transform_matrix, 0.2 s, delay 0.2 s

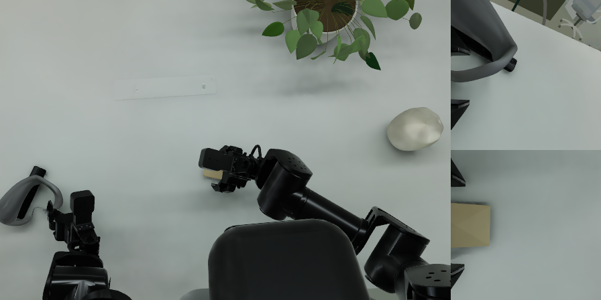R 305 61 20, 13 48 -87, 96 -26 0, 83. L 235 480 50, 60 52 -61, 14 -82 -56, 50. Camera 167 51 1186, 16 -1 -99, -7 -100 0
right matrix: 0.229 0.964 0.131 0.305 0.837 -0.264 0.479 0.061 0.497 0.000 -0.868 0.020; gripper: 0.083
left matrix: 0.787 0.138 0.602 0.235 -0.253 -0.817 0.518 0.480 0.563 -0.560 -0.608 0.050; gripper: 0.050

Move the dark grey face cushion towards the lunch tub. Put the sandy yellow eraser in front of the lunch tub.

right matrix: 0.228 0.964 0.136 0.305 0.837 -0.265 0.479 0.063 0.498 0.005 -0.867 0.016; gripper: 0.041
left matrix: 0.785 0.138 0.604 0.239 -0.254 -0.818 0.517 0.483 0.565 -0.559 -0.607 0.049; gripper: 0.008
